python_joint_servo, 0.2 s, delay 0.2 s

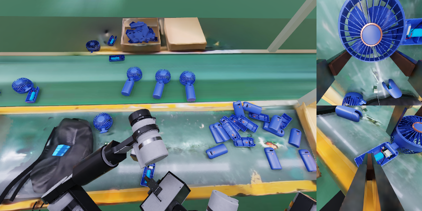R joints 137 -115 -149 -80 12 81 27, 355 191 36, 49 49 -72, 71 -71 0, 0. L joints -128 -93 145 -99 -34 120 37, 473 195 41, -1 0 -100, -96 27 0, 71. Camera 322 163 659, 50 -3 -87, -3 -100 2
right.servo_j([2.388, -1.998, -2.602, -1.395, 0.211, 1.416, 0.472])
right.gripper.move(0.000)
left.servo_j([-2.226, -1.629, 2.536, -1.735, -0.588, 2.103, 0.652])
left.gripper.move(0.071)

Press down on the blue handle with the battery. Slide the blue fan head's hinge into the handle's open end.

left.servo_j([-2.225, -1.628, 2.536, -1.735, -0.588, 2.102, 0.654])
left.gripper.move(0.074)
